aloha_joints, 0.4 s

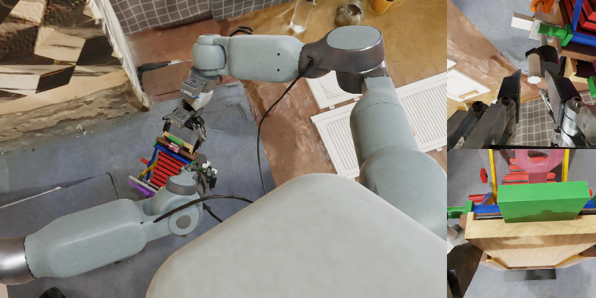R joints 0 58 -63 65 28 13 -66, 421 -23 234, -33 60 -73, 87 49 2, 95. L joints -9 -57 79 -128 72 -22 62, 311 -51 310, 35 -35 -87, 71 70 0, 23. Camera 98 18 1202, 25 -15 -96, -52 -85 0
[-0.149, -0.994, 1.387, -2.230, 1.257, -0.383, 1.074, 0.23, 0.005, 1.011, -1.097, 1.141, 0.487, 0.223, -1.148, 0.94]

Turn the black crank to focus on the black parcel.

[-0.148, -0.993, 1.389, -2.226, 1.264, -0.387, 1.063, 0.00, 0.005, 1.011, -1.097, 1.141, 0.487, 0.223, -1.148, 0.82]
